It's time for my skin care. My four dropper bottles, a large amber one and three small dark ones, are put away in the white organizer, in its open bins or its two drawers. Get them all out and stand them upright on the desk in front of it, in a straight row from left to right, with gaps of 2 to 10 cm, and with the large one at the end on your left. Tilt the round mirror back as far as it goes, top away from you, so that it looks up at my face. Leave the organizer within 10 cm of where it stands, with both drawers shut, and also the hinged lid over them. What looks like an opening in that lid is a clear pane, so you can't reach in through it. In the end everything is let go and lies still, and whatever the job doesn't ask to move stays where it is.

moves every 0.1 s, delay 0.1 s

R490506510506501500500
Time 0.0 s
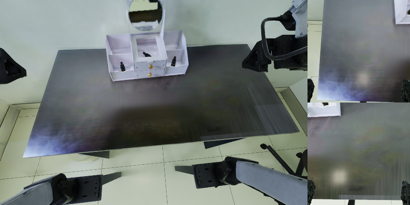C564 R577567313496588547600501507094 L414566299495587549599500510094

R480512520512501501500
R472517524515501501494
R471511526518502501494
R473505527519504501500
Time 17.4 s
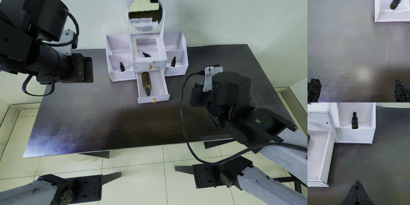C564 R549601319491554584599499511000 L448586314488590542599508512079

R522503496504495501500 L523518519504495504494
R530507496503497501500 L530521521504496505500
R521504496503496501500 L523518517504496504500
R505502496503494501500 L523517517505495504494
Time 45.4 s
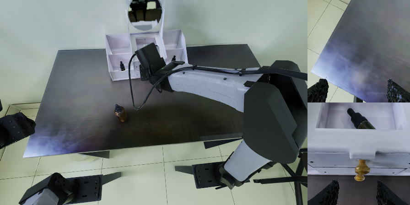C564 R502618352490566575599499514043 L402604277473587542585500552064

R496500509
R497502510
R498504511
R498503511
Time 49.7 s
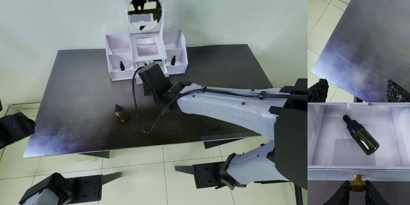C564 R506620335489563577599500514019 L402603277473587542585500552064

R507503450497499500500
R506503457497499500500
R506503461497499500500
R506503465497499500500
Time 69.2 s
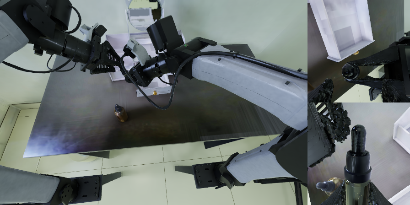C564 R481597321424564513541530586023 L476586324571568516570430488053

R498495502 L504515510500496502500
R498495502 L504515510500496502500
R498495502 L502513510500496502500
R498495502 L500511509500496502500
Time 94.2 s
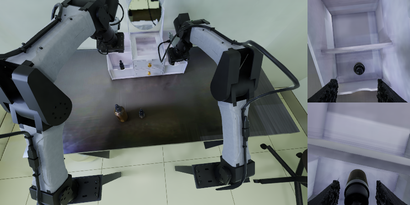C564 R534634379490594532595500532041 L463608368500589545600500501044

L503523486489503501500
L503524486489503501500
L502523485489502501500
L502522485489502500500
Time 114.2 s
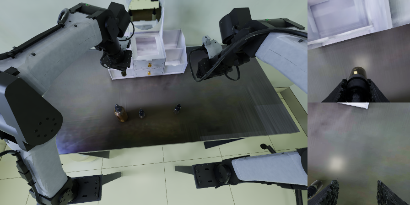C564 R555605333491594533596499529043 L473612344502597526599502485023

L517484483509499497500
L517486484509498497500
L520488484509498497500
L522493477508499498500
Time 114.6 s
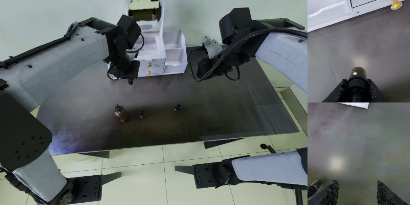C564 R555605333491594533596499529043 L480615335505596527598500481023

L518489483508499498500
L519489485508498497500
L520491486508497497500
L523495480508497498500
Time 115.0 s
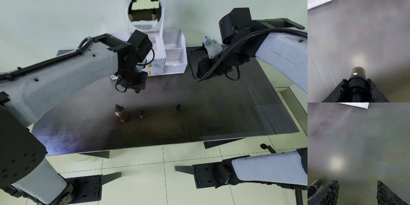C564 R555605333491594533596499529043 L488619326506596526598500478023

L520492484507498498500
L521491486507497497500
L522490487508496497500
L525493483507496498500
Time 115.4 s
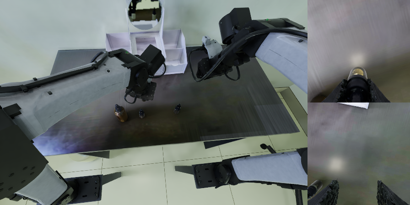C564 R555605333491594533596499529043 L496623318506596527597500476023

L520490486507497498500
L521492488506496497500
L519497490506495498500
L521500488505495499500
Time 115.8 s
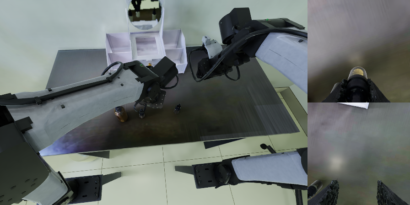C564 R555605333491594533596499529043 L504625312508596528597499474023

L518501489505496499500
L513507493504496500500
L507511498503495501500
L505513500503495502500
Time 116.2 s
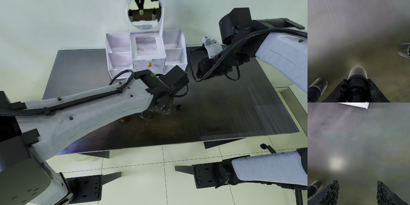C564 R555605333491594533596499529043 L512626307510595530597498474023

L505512499503496501500
L503507500503496501500
L500506502503496501500
L498506504503496501500
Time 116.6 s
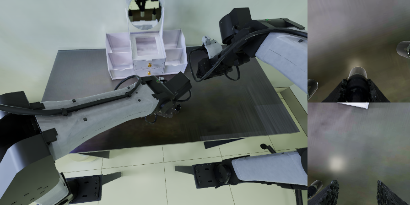C564 R555605333491594533596499529043 L513629306509595529597498475023

L498508504503497501500
L497510503503497501500
L497510504503497501500
L497507504503497501500
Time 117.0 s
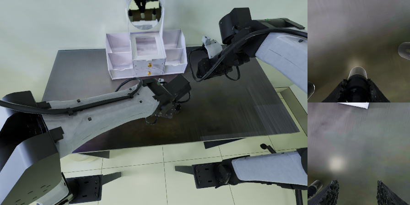C564 R555605333491594533596499529043 L513632306509595529597498475023

L498503504503497501500
L498500504503497501500
L497500504503497501500
L497500504503497502500
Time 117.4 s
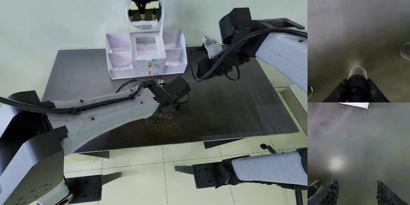C564 R555605333491594533596499529043 L514633306509595530597498475023

L497500504503497502500
L497500503503497502500
L497499503503497501500
L497498503503497501500
L497499503503498501500
L497499503503498501500
L497499503502498502500
L497498503502498502500
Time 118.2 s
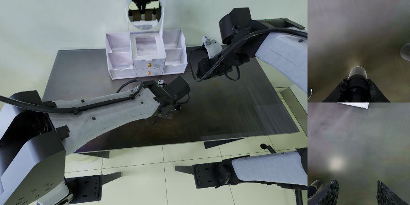C564 R555605333491594533596499529043 L514633306509595530597498476023

L497498503503498502500
L497498503503498501500
L497498503503498501500
L497498503503498501500
L496498503502498502500
L496498503502498502500
L497498502502498501500
L497498502502498501500
L497498502502498501500
L497498502502498501500
L497498502502498501500
L497498502502498501500
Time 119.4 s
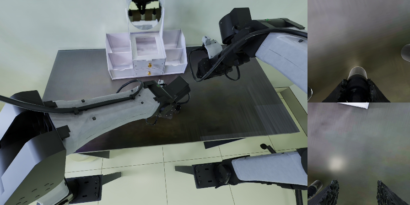C564 R555605333491594533596499529043 L514634307509595531597499476023

L497498501
L498498501
L500498500
L501497500
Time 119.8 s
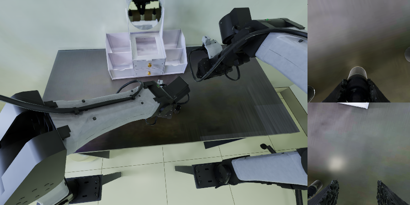C564 R555605333491594533596499529043 L513634307507595532597500477023

L501497500
L501497500
L501497501
R493491510506499503500 L500500500
R485482520512499505500 L500503500
R484480522513499505500 L501503500
R478473529516499507500
R472469531517498507500 L502499502
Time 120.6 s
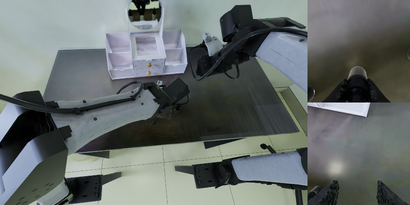C564 R554603336489592538596499529043 L512635307507595532597500477023

R467465534518498508500
R464466536518498508494 L501500501500500500522
R464470537516499508494 L501500501500500500522
R465472537515499507495 L501500501500500500514
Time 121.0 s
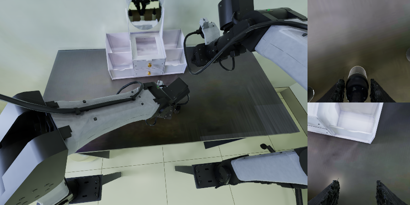C564 R547594345484585551595500531040 L513635307507594532597500477036

R464471537516499507491
R465470537516500507494
R465469536517500507495
R464469537517500507490 L499486498
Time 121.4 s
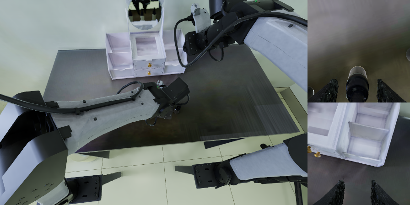C564 R537588354478578559594502533031 L513635307507594532597500477043

R465469537517501506494 L496473495499499502500
R465469537517501506495 L494461492498499503500
R464468536518501507488 L494449487
R464468535518501507494 L491444482
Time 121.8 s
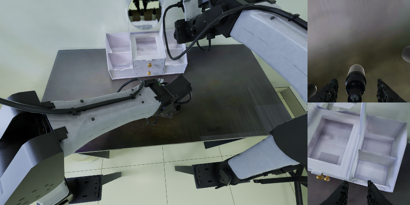C564 R525581364473568568593502535017 L514629307506595532598501478043

R464467535519501507494 L488441477499500501500
R473473527516501506500 L489452481
R473473526517501506495 L483456478
R470471527518501507495 L477459474500499501500
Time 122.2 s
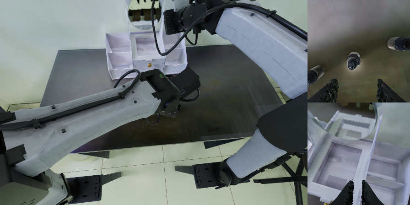C564 R517577371470560574593502537011 L514618303507595532597500477043

R465467531520501508500 L474458471
R463468529521500509495 L465460473500500500500
R466469527522500510495 L456467475
R470469524522501510500 L450476478498501503500
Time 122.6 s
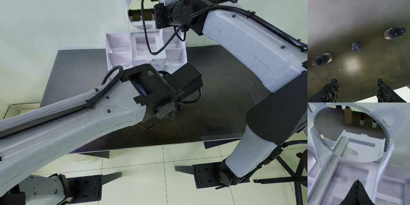C564 R507573378465547581592501539000 L508606296510594534597498477043

R474472523522501510500 L447482483498502503500
R476477521521500509500 L444486489498502503500
R479481519520500508504 L443488493498503503500
R483490518516500507500 L445490495498504502500
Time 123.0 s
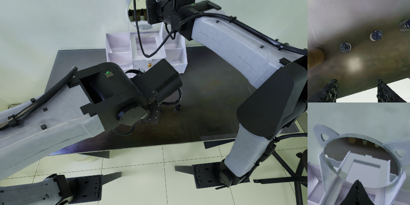C564 R501568384462533587592501540000 L496601293508593535598499479043

R486498518513500505500 L447493495497506502500
R487504517511500504500 L449495496497506501500
R489506518509500503500 L451496497497506501500
R491503519507500502500 L452497498497507501500
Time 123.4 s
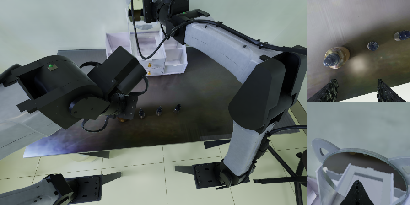C564 R498569389461524589592501540000 L479599295507593536598501480043

R492499520506500502500 L453498499497507500500
R493490515507500502500 L468499496497507500500
R494488512507500502500 L470501497497507499500
R496489513506500501500 L469502499497506499500
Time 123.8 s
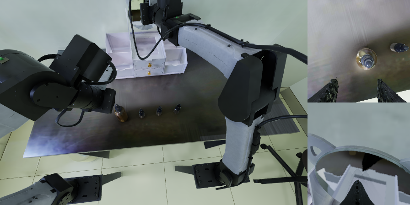C564 R496573394461523589592501540000 L465599299505594535598502480043

R496492515506500501500 L463502501498505498500
R498496513504500501500 L471499501499505498500
R499500511 L480502499500507497500
R499501511 L486505500501507497500
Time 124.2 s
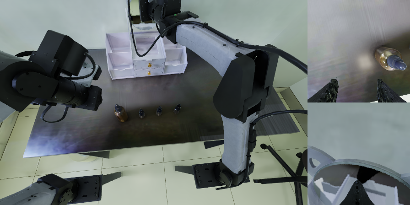C564 R495571396461520590592501540000 L454601301503595533598503482043

R499501511 L486507501501506497500
R499501510 L489504503502505497500
R500502508 L493501504503505496500
R500502507 L495501503503505496500
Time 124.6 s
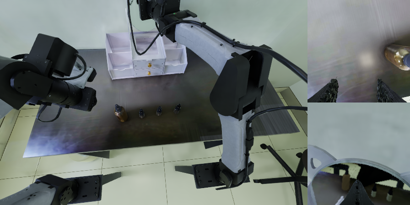C564 R494571399461520590592501540000 L448604302502595531598504481043

R500502507 L496501502503505496500
R500502507 L499500501503504496500
R499502509 L501497500503504496500
R499503511 L503496500502504496500
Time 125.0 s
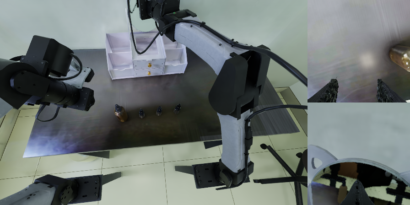C564 R494571399461520590592501540000 L446606302503595531598504480043

R499503512 L503495499502504496500
R500504510 L503495499502503496500
R500504507 L503495499502503496500
R500504505 L502495499502503496500
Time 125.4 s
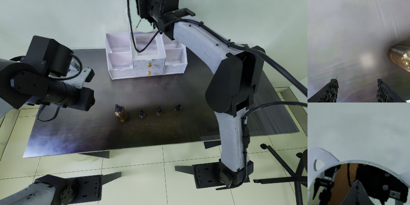C564 R494571401461519590592502540000 L446606302503595531598504480043

R500504504 L502495499502503496500
R501504504 L502495499502503496500
R501504504 L503495499502503496500
R500504504 L503495499502503496500
